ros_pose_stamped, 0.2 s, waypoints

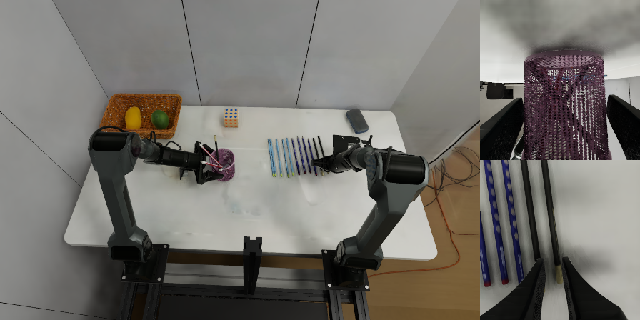R 352 -299 24, 42 9 -90, 2 -100 -9, 18. L 326 99 53, 13 -86 -49, 99 16 -2, 84. Camera -191 -8 916, 53 3 -85, 3 -100 -1
right_pose: {position: {x: 0.3518, y: -0.2988, z: 0.0245}, orientation: {x: -0.976, y: 0.000, z: -0.214, w: 0.047}}
right_gripper: {position: 0.0178}
left_pose: {position: {x: 0.3264, y: 0.0988, z: 0.0528}, orientation: {x: 0.555, y: 0.662, z: -0.332, w: 0.379}}
left_gripper: {position: 0.0840}

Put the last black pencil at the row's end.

right_pose: {position: {x: 0.3593, y: -0.2185, z: 0.0745}, orientation: {x: -0.903, y: 0.347, z: -0.057, w: 0.248}}
right_gripper: {position: 0.0175}
left_pose: {position: {x: 0.3266, y: 0.0986, z: 0.0535}, orientation: {x: 0.555, y: 0.662, z: -0.332, w: 0.379}}
left_gripper: {position: 0.0778}
